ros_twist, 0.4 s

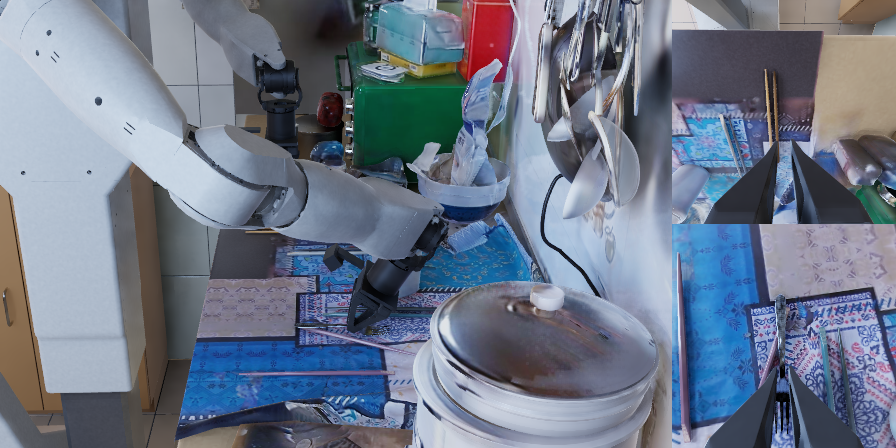R 473 -160 22, -50 8 -86, 16 99 1, 14. L 350 274 113, 1 0 -100, 1 100 0, 15. Camera 399 -1477 809, 3 91 -42, 100 -3 0

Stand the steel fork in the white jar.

right_twist: {linear: {x: -0.003, y: -0.001, z: 0.050}, angular: {x: 0.00, y: 0.00, z: 0.00}}
right_gripper: {position: 0.000}
left_twist: {linear: {x: 0.000, y: 0.000, z: 0.000}, angular: {x: 0.00, y: 0.00, z: 0.00}}
left_gripper: {position: 0.015}
